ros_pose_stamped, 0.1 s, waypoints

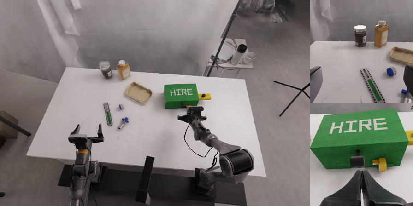R 347 -208 141, 83 16 -53, 11 -99 -13, 0. L 185 322 215, 99 10 -14, 9 -99 -5, 100. Camera -150 -30 1059, 51 2 -86, 6 -100 1
right_pose: {position: {x: 0.3471, y: -0.2081, z: 0.1409}, orientation: {x: -0.875, y: -0.015, z: -0.476, w: 0.085}}
right_gripper: {position: 0.0000}
left_pose: {position: {x: 0.1849, y: 0.3221, z: 0.2150}, orientation: {x: -0.755, y: -0.020, z: -0.653, w: 0.048}}
left_gripper: {position: 0.0998}

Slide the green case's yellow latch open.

right_pose: {position: {x: 0.3706, y: -0.2106, z: 0.1052}, orientation: {x: -0.880, y: -0.009, z: -0.472, w: 0.052}}
